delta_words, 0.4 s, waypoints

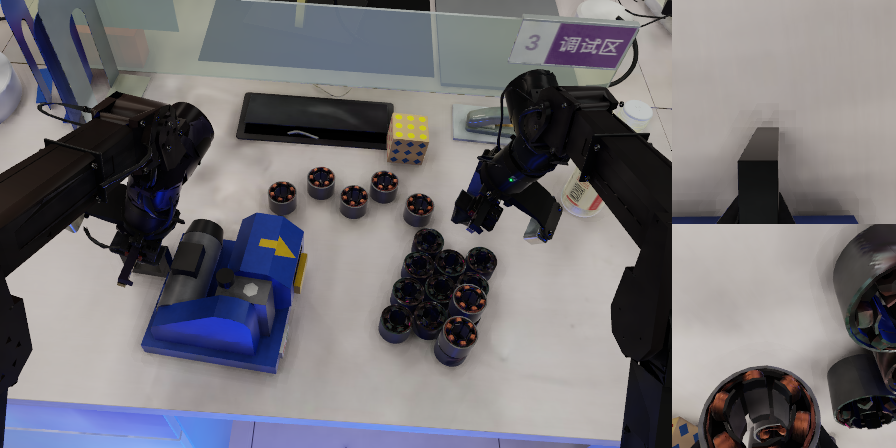R 211 652 499, -30 94 18, -49 2 -87, 42. L -227 655 411, -32 95 5, 16 0 99, 14. Camera 715, 3 82 58, 100 -4 0

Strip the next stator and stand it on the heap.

R right 25 up 10 near 12 tipaway 14 ccw 20 tipright 16 close 14 L right 13 down 4 near 5 tipnear 1 cw 1 tipright 3 close 14
